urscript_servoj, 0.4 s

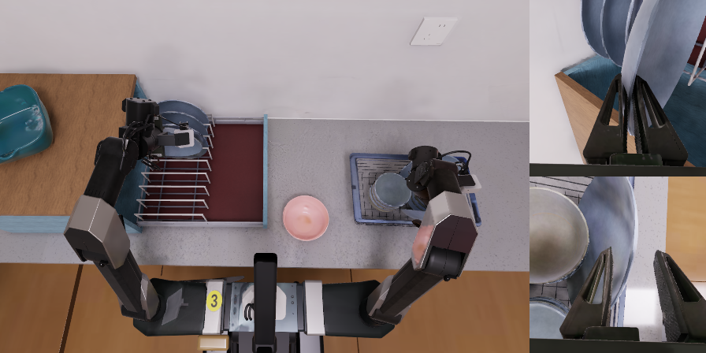R joints -14 102 -82 62 -44 68, 254 -504 208, -15 -70 -70, -97 -3 24, 30. L joints -10 105 -113 52 10 82, 435 282 297, 65 3 -76, -76 -1 -65, 4. Camera 5 -1 1025, 38 0 -92, 1 -100 1
servoj([-0.2439, 1.7868, -1.4270, 1.0905, -0.7637, 1.1945]) # right
rq_move(169) # right
servoj([-0.1827, 1.8360, -1.9739, 0.9130, 0.1810, 1.4237]) # left
rq_move(245) # left

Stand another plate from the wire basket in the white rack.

servoj([-0.3640, 1.7718, -1.2485, 0.8107, -0.7459, 1.0403]) # right
rq_move(170) # right
servoj([-0.1487, 1.8324, -1.6930, 0.6955, 0.1578, 1.4469]) # left
rq_move(255) # left
